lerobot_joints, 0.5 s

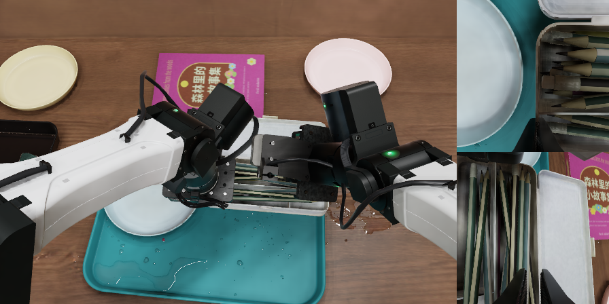R joints 21 84 51 -19 -17 -65, 334 -65 148, 44 49 -75, 88 -8 46, 12. L joints -35 103 70 -47 -8 -31, 313 61 92, 23 1 -97, -6 -100 -2, 2. Camera 1 -14 729, 52 5 -85, 4 -100 -4
{"right_j1.pos": 21.2, "right_j2.pos": 84.4, "right_j3.pos": 51.4, "right_j4.pos": -19.2, "right_j5.pos": -17.2, "right_j6.pos": -65.3, "right_grip.pos": 12, "left_j1.pos": -35.2, "left_j2.pos": 102.8, "left_j3.pos": 70.4, "left_j4.pos": -46.6, "left_j5.pos": -8.3, "left_j6.pos": -30.7, "left_grip.pos": 2}

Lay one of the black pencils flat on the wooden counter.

{"right_j1.pos": 24.8, "right_j2.pos": 84.7, "right_j3.pos": 45.3, "right_j4.pos": -11.6, "right_j5.pos": -11.7, "right_j6.pos": -62.1, "right_grip.pos": 11, "left_j1.pos": -35.3, "left_j2.pos": 102.7, "left_j3.pos": 70.2, "left_j4.pos": -46.6, "left_j5.pos": -8.5, "left_j6.pos": -30.8, "left_grip.pos": 0}
